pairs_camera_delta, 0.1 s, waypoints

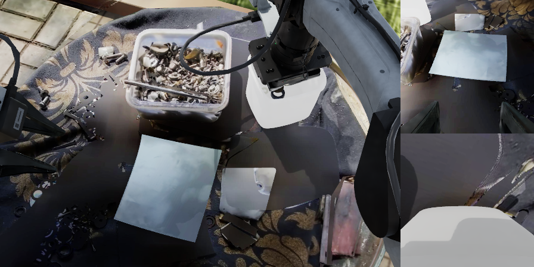R 122 -81 818, -3 35 94, 95 -27 14, 29. L -193 19 684, 87 28 40, -10 91 -41, 49. Camera 699, -1 -51 -86

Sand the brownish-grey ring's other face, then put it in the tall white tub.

R: position x=-3 y=-44 z=-67 rotation rx=+6.4 ry=-1.4 rz=+0.7 grip=-1 | L: position x=+0 y=+0 z=+0 rotation rx=+0.1 ry=-0.3 rz=-0.2 grip=+1
